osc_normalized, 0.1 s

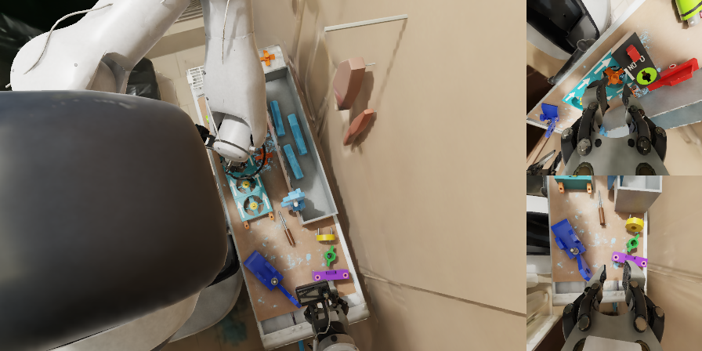R 323 -186 99, 8 66 -75, 99 2 12, 29. L 209 182 71, -8 5 -100, 58 82 0, 22. Camera 216 -62 1056, 5 18 -98, 97 -25 0

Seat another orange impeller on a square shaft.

[0.055, -0.013, -0.057, 0.095, 0.036, -0.069, 0.49, 0.078, 0.000, 0.008, 0.000, -0.004, 0.170, 0.55]
